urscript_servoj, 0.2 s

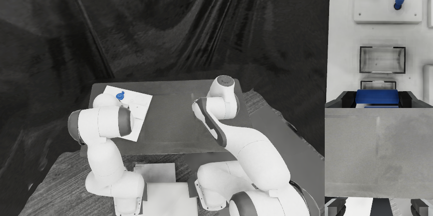R joints 1 -39 0 -158 1 120 46, 334 -243 316, 2 1 -100, -1 -100 -1, 78. L joints -9 17 11 -152 -11 168 -15, 413 281 53, 0 2 -100, 95 -32 -1, 48. Camera -95 38 1197, 47 -3 -88, -7 -100 -1
servoj([0.0128, -0.6742, 0.0029, -2.7512, 0.0173, 2.0932, 0.8015]) # right
rq_move(0) # right
servoj([-0.1652, 0.2940, 0.1978, -2.6487, -0.1850, 2.9278, -0.2642]) # left
rq_move(98) # left

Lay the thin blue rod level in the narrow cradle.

servoj([-0.1144, 0.3270, 0.1500, -2.6351, -0.2185, 2.9515, -0.2087]) # left
rq_move(244) # left
